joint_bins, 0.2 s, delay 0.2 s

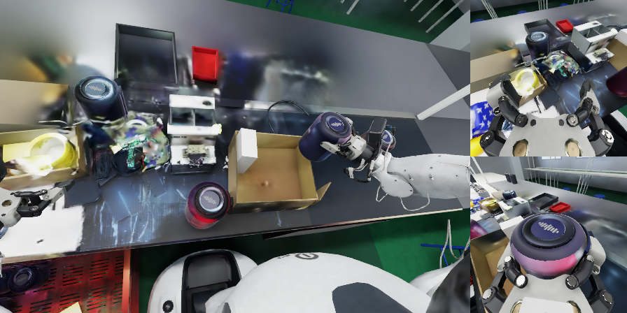R joints -124 61 66 -109 9 -21 -76, 465 -278 229, 70 70 -10, 71 -71 -1, 118. L joints 94 -74 -148 -118 14 -51 -76, 353 449 221, 89 -36 -29, -38 -93 0, 120. Camera 150 205 711, 40 -29 -87, -13 -96 27

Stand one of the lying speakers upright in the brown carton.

125 105 151 135 105 126 144 166 128 128 128 128 128 128 128 255
